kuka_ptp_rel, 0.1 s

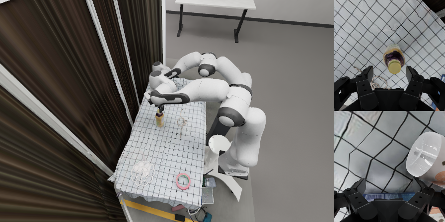R joints -6 54 -3 -77 3 130 0, 724 -347 23, -2 0 -100, -81 -58 2, 85. L joints 1 16 -21 -105 7 118 -114, 590 63 263, -1 2 -100, 72 -69 -2, 60. Camera 346 715 1164, 16 -57 -80, -97 -26 0

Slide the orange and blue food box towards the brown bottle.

L: PTP_REL {A1 -0.04, A2 -0.02, A3 0.03, A4 0.02, A5 -0.07, A6 0.03, A7 0.00}
